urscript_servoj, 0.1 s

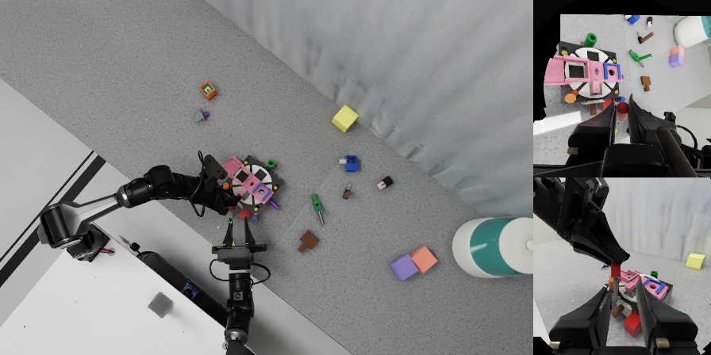R joints 33 79 -28 -13 -40 16, 318 -51 135, 76 64 -9, 64 -77 -3, 31. L joints -29 96 -88 -25 50 -18, 354 0 163, 38 -57 -73, -19 -82 54, 16. Camera 274 -165 1503, 13 9 -99, 61 -79 1
servoj([0.5766, 1.3708, -0.4846, -0.2247, -0.6949, 0.2879]) # right
rq_move(173) # right
servoj([-0.4978, 1.6790, -1.5303, -0.4404, 0.8652, -0.3141]) # left
rq_move(214) # left

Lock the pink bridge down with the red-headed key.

servoj([0.5755, 1.3700, -0.4862, -0.2443, -0.7733, 0.2851]) # right
rq_move(175) # right
servoj([-0.4926, 1.6797, -1.5246, -0.5100, 0.8375, -0.3090]) # left
rq_move(255) # left
